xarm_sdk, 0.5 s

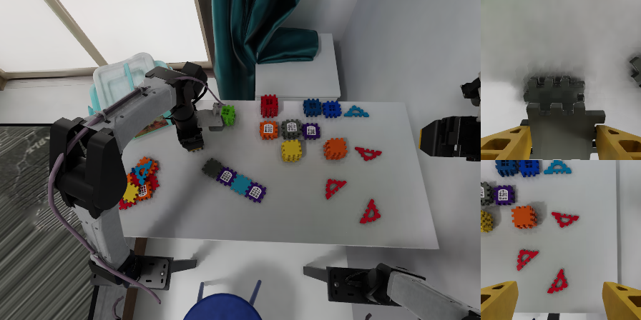R 272 -353 299, 43 2 -90, 0 -100 -2, 59. L 380 181 55, -3 1 -100, -95 -32 2, 43. Camera 54 -5 719, 36 6 -93, 6 -100 -4
right.set_servo_cartesian([271.9, -353.2, 299.2, -178.7, -25.6, -0.4])
right.set_gripper_position(534)
left.set_servo_cartesian([379.5, 180.7, 54.8, 178.6, 1.0, -71.1])
left.set_gripper_position(386)

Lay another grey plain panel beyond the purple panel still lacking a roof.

right.set_servo_cartesian([271.9, -353.1, 299.3, -178.7, -25.7, -0.4])
right.set_gripper_position(541)
left.set_servo_cartesian([278.9, 59.2, 69.5, 179.5, 0.7, -96.1])
left.set_gripper_position(256)
